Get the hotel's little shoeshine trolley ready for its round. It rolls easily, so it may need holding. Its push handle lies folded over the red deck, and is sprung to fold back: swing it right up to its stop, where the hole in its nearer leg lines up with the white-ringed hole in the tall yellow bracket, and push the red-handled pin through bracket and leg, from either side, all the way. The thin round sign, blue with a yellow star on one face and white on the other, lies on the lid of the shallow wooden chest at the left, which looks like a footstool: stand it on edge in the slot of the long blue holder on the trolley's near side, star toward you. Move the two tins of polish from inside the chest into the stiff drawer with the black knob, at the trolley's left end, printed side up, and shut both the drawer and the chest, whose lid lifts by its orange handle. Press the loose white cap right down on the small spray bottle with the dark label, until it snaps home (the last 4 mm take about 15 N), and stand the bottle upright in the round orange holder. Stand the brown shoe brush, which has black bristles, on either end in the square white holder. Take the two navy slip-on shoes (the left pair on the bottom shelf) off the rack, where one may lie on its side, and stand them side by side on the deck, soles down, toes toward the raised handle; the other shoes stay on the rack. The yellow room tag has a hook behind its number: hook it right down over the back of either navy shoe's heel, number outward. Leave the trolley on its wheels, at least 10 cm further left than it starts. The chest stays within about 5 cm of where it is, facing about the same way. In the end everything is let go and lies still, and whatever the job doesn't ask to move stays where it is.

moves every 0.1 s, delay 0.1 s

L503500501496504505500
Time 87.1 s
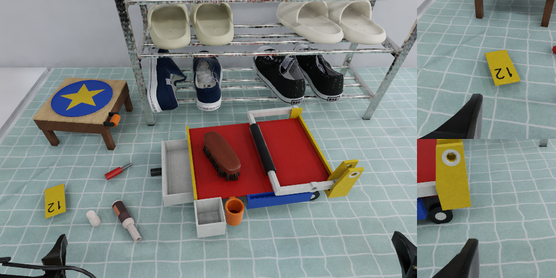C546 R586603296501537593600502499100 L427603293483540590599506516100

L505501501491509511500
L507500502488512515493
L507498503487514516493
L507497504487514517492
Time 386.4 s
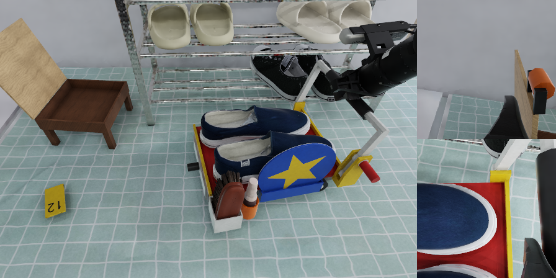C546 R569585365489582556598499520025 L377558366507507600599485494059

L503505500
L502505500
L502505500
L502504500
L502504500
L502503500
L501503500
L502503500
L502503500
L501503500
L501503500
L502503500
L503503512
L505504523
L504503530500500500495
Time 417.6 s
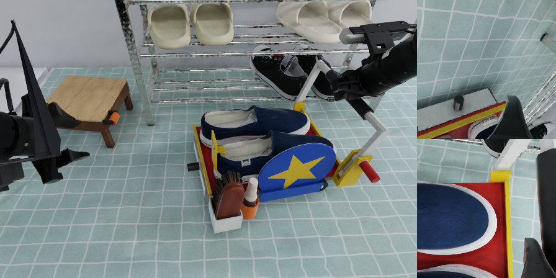C546 R569585365489582556598499520025 L439588334527575561465448578056

L495492502504499501500
L498492502503499501500
L499492502503499501500
L499492502503499500500
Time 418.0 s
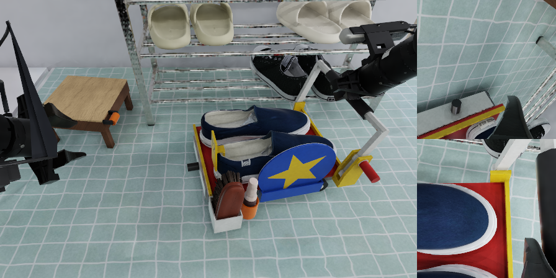C546 R569585365489582556598499520025 L438587334526574562465447577056

L498493501
L498493501
L499493501
L499492502
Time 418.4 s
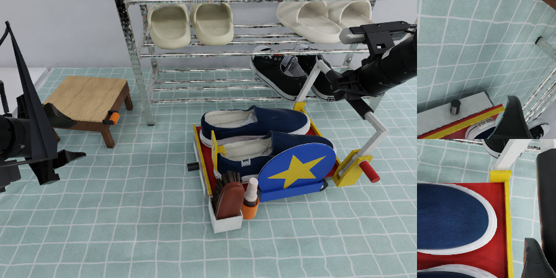C546 R569585365489582556598499520025 L438587334526574562465447577056

L499492501
L499492501
L499492502
L499492502
L499492502
R500500500500500500474 L499492502
R500500500500500500474 L499492502
R499500499500500501479 L499493501
R499500499500500501479 L499493501
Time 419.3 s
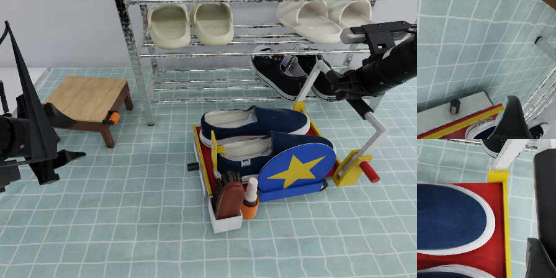C546 R569585365489582556598499520022 L437587334526573563465447577056

R499499500500500500479 L499493501
R495500499 L500494502
R490500498 L500494502
R484500496 L500495502
R478500495 L499495502
R469500493 L500495502
R464499492 L500495501
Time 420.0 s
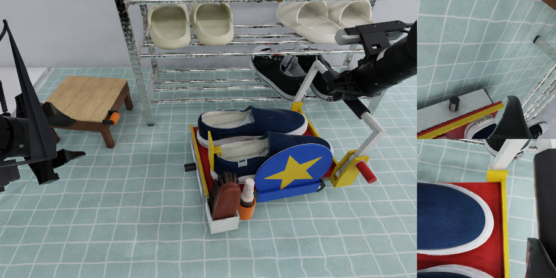C546 R566585364491582556598497520022 L437587334526573563465446577056

R461500491 L499495501
R461500491 L499496501
R461499492 L499496502
R462499492500499502490 L500496502
